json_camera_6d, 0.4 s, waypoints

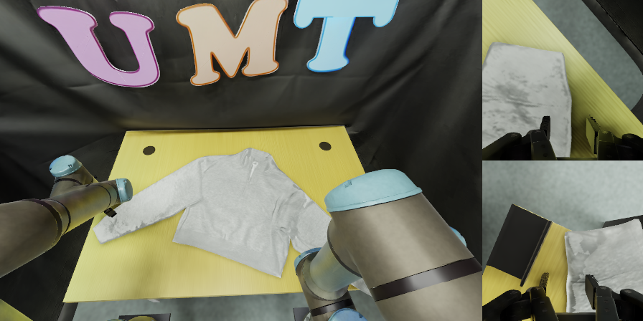R 512 385 817, -1 61 79, -89 35 -28, 44. L -542 207 943, -1 61 79, -76 -52 39, 44. Camera 901, 1 -61 -79
{"right": {"position": [0.512, 0.385, 0.817], "rotation": [0.452, 0.710, -0.540, -0.892, 0.355, -0.281], "gripper": 0.044}, "left": {"position": [-0.542, 0.207, 0.943], "rotation": [-0.654, 0.595, -0.467, -0.757, -0.523, 0.393], "gripper": 0.044}}

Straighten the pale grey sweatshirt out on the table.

{"right": {"position": [0.512, 0.386, 0.819], "rotation": [0.453, 0.709, -0.541, -0.891, 0.355, -0.283], "gripper": 0.044}, "left": {"position": [-0.542, 0.209, 0.946], "rotation": [-0.655, 0.593, -0.467, -0.755, -0.524, 0.394], "gripper": 0.044}}
